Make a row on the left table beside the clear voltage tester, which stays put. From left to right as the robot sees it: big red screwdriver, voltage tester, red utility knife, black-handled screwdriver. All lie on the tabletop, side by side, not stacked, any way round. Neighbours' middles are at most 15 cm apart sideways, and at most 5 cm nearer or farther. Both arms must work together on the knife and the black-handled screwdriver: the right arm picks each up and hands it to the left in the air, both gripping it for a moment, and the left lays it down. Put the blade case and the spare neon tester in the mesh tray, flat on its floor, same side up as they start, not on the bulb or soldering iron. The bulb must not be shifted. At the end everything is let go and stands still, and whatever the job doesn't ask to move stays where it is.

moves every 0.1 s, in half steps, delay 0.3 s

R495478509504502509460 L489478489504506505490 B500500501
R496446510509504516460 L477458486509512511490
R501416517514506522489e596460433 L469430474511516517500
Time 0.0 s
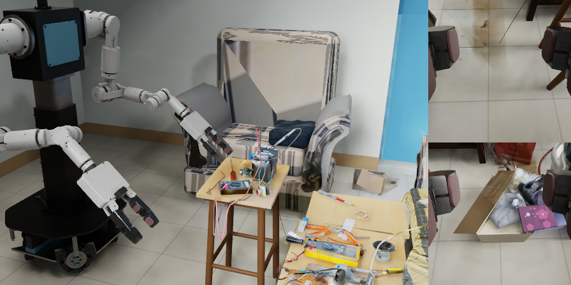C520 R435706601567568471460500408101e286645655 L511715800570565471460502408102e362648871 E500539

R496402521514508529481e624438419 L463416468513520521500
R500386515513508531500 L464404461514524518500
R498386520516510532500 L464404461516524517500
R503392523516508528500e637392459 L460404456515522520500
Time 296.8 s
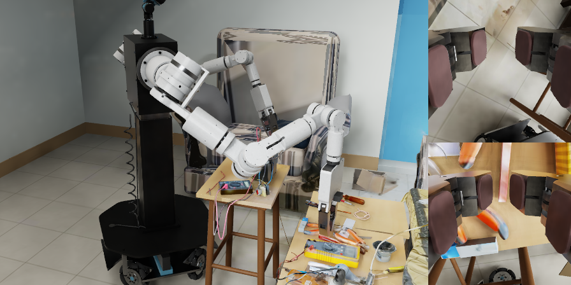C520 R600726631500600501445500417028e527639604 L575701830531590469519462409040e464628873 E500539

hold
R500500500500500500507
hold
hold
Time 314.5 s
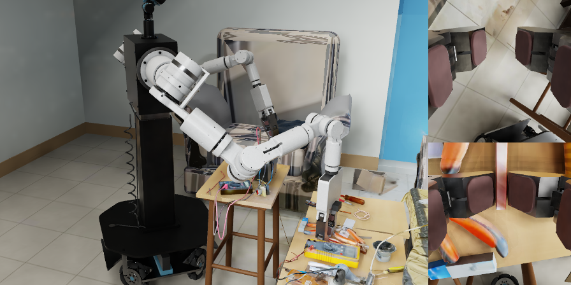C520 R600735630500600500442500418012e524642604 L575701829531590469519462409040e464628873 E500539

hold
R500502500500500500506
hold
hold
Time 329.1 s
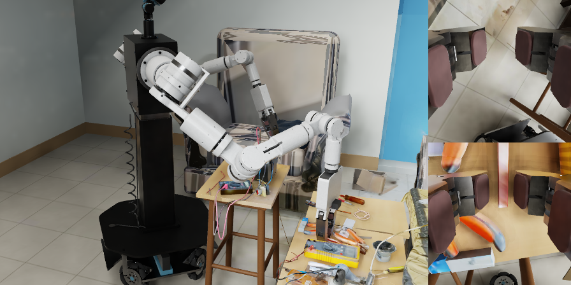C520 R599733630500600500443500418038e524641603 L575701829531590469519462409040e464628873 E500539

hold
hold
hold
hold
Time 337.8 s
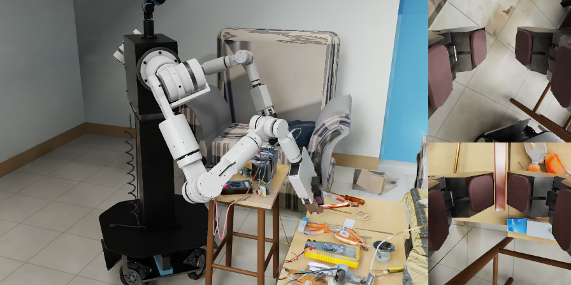C520 R600717661545584530470545416015e487659589 L575701830531590469519462409040e464628873 E500539

R499498515504498495500
R497498514504498495500
R499498510504498495500
R497500509
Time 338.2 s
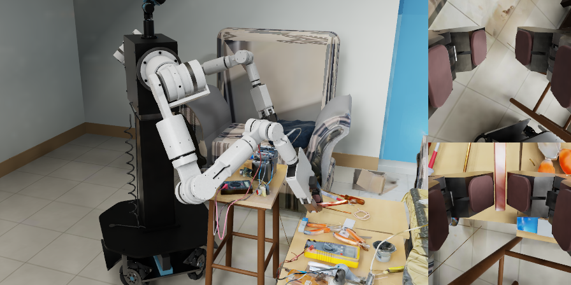C520 R599716665547582533474549417015e482660590 L575701830531590469519462409040e464628873 E500539

R497500508501498498500e488510511
R499500508503498497500e485510512
R499500508
R498500506501498498500
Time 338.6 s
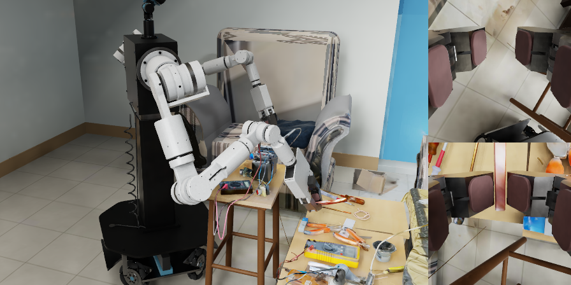C520 R599716667549580535476551417015e479661590 L575701830531590469519462409040e464628873 E500539

R500498506501498496500
R500500506
R498502506503500499500
R500500506
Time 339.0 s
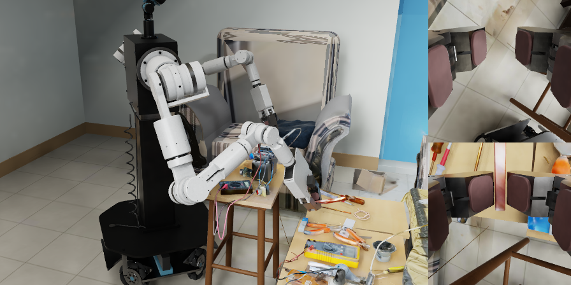C520 R599715668551578537478553418015e477662591 L575701830531590469519462409040e464628873 E500539

R499500504501498498500
R501498504
R499500504501500498500
R501500504e486508510
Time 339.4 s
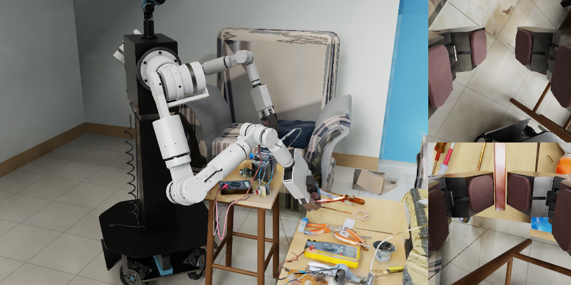C520 R599715669551577538479554419015e475663591 L575701830531590469519462409040e464628873 E500539

R498502506503498499500
R498498506
R499500504501500498500
hold
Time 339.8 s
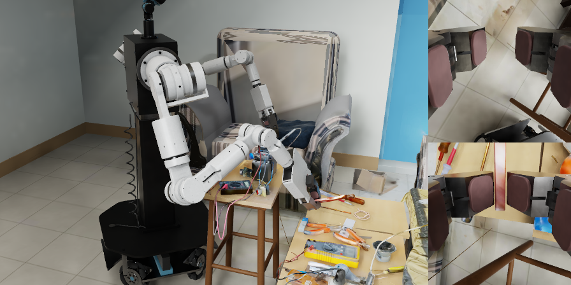C520 R599715670552576539481556419015e474663592 L575701830531590469519462409040e464628873 E500539

hold
hold
hold
hold
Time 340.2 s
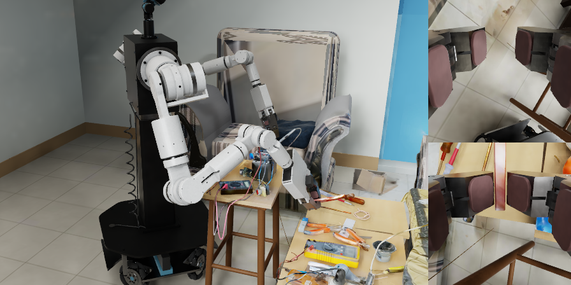C520 R599715670553575539481556419015e473664592 L575701830531590469519462409040e464628873 E500539

R504500514501498498500 B500500495
R508500526501496498500 B501501489
R509500530500494500500 B501501484
R511498529500494500500 B501502481
R512500529500494500500 B501502479
R511500531500494500500 B501502477
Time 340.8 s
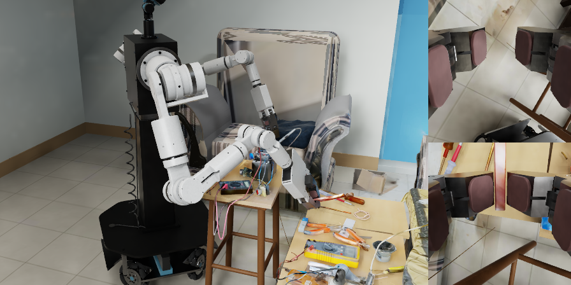C520 R599715673553575540483556419015e473664593 L576701828531590469518462409040e465628872 E500539

R511498531 B501502477
R512498531500494500500 B501503477
R510500532500494500500 B502503477
R510500530500496500500 B502503476
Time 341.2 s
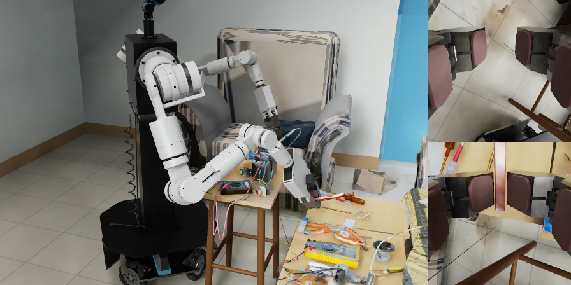C520 R600715674552575541483556419015e474664594 L580701823530590468515462409040e470628871 E500539

R510500532500494500500 B501503476
R511498530500494500500 B501502476
R511498530500494500500 B501502476
R511500531 B501503477
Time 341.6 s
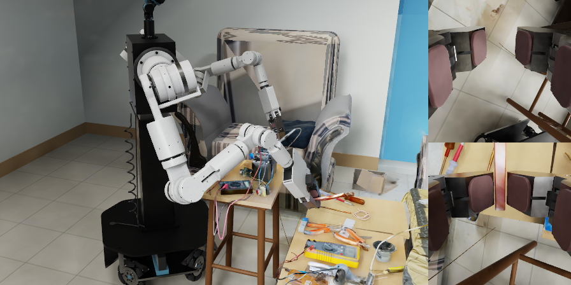C520 R600715674552575541483556419015e473664596 L584701818528590467511462408040e476628870 E500539

R510500531500496500500 B501503477
R509500533500494500500 B501503477
R513498529500494500500 B501503477
R510500531500494500500 B501503476
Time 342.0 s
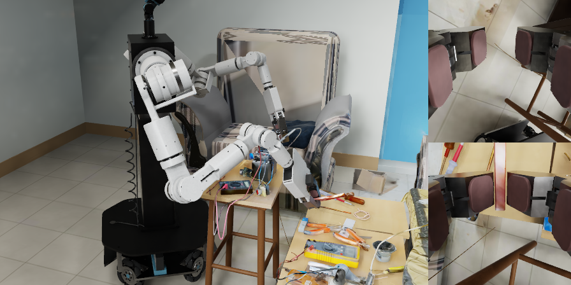C520 R600715673552575540482556419015e473664597 L587701812527590466508462408040e482628868 E500539

R511498530500494498500 B501503476
R509500530500494500500 B501502476
R509500530 B501502476
R512498530500496500500 B501502476
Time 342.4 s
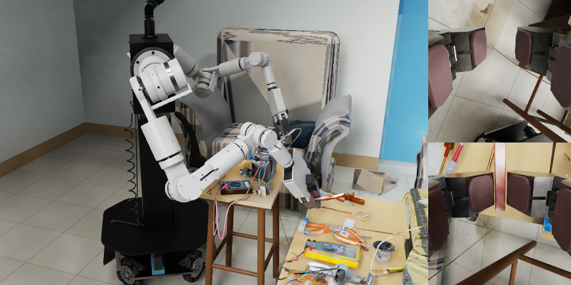C520 R600715673552575541483556419015e472664599 L590701806526590465504462407040e487628867 E500539

R510500532500494498500 B501503477
R510500530500494500500 B501503477
R510500531500494500500 B501503477
R513498532500494500500 B501503477
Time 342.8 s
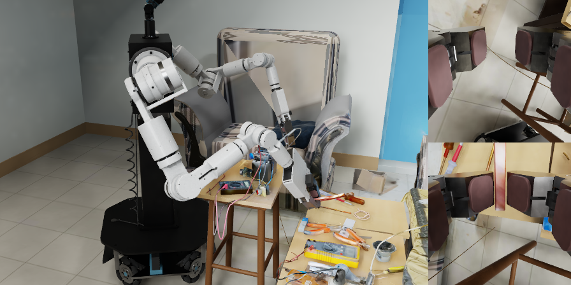C520 R600715673553575540483556419015e471664600 L593701800524590464500462407040e493628865 E500539

R509500531500494500500 B501503477
R511498529500494500500 B501502476
R510500531 B501502476
R512498531502496500500e515502521 B502502476
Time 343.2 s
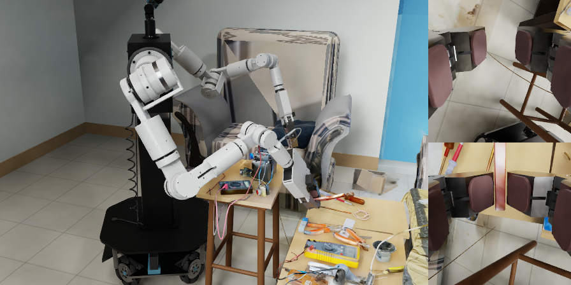C520 R600715673552575541483556419015e470663602 L596701794523590463497462407040e498628863 E500539

R510500533502494498500 B502503476
R511500531500494500500 B502503477
R509500530500494500500 B502503477
R511498530500494500500 B502502477
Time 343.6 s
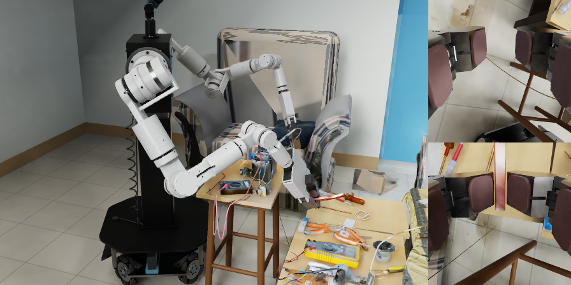C520 R599716673552575541483556419015e469662604 L599701787521590462493462408040e504628860 E500539

R509500530 B502502477
R512498530500496500500 B502502476
R510500532500494500500 B502502476
R510498530500494500500 B502502476
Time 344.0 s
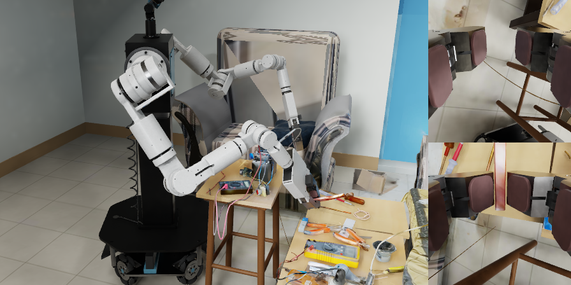C520 R599715674552575541482556419015e468662606 L601701781520590461489462408040e509628858 E500539

R511498530500494500500 B502502476
R511498530500494498500 B502502477
R511500530500494498500 B502502477
R510502532 B502502477
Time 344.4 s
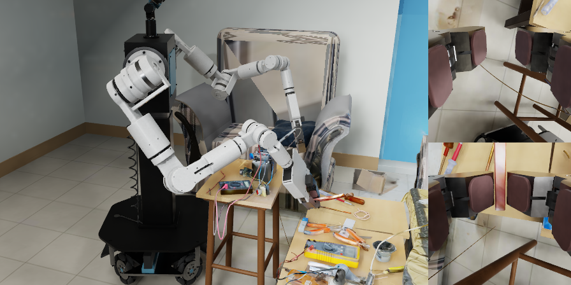C520 R599716673552575541482556419015e467661607 L603701775518590460485462408040e514628855 E500539

R510500531500496500500 B502502477
R510500531500494502500 B502503476
R512498529500494500500 B502503476
R511496531500494500500 B502503476
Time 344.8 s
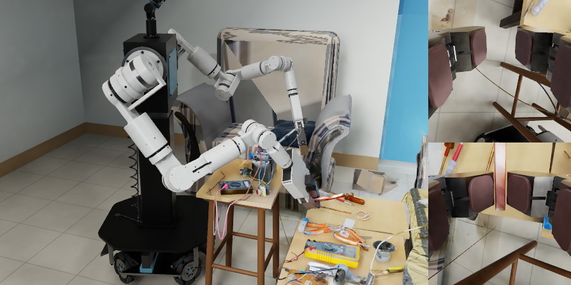C520 R599716673553575541482556419015e465659609 L605701768517590460482462409040e519628852 E500539

R509500531500494500500 B502502476
R511498531500494500500 B502502477
R510500531 B502502477
R512498531500496500500 B502502477
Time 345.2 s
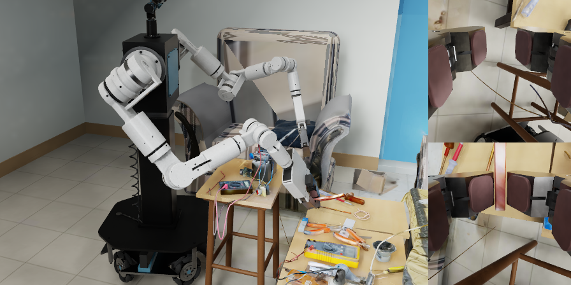C520 R599715673552575541483556419015e465658611 L606701762515590459478462410040e524628849 E500539

R510500531500494500500 B502502477
R510500529500494498500 B502502476
R509500531500494500500 B502502476
R509500531500494500500 B502503476
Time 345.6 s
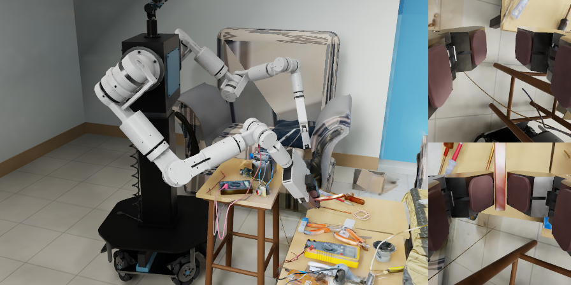C520 R599716673552575541482556419015e464656613 L607701755513590458475462411040e529628845 E500539

R512498530500494500500 B502503476
R510500531500494500500 B502503477
R512498530 B502502477
R511500530500496500500 B502502477
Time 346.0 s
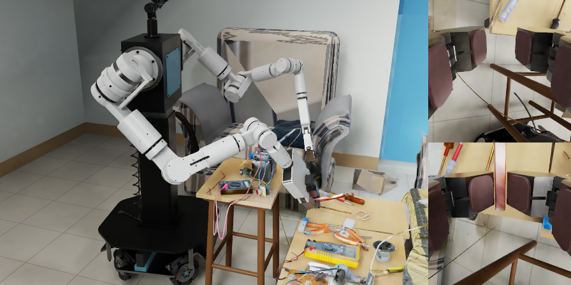C520 R599716673552575541483556419015e463654614 L608701748512590458471462412040e533628842 E500539

R509500533500494500500 B502502476
R511498530500494500500 B502502476
R510498531500494500500 B502503476
R510498531500494500500 B502503476
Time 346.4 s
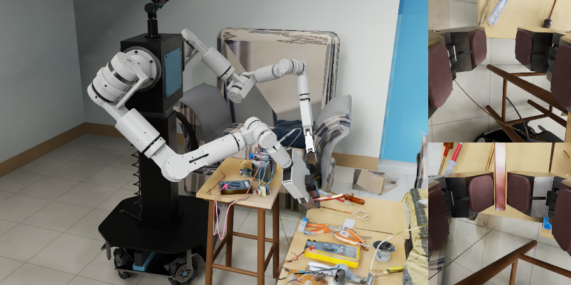C520 R599716673552575541482556419015e462652616 L609701742510590457468462413040e538628838 E500539

R510500530500494500500 B502503477
R510500530 B502502477
R511500530500496500500 B502502477
R510500533502494499500 B502502477
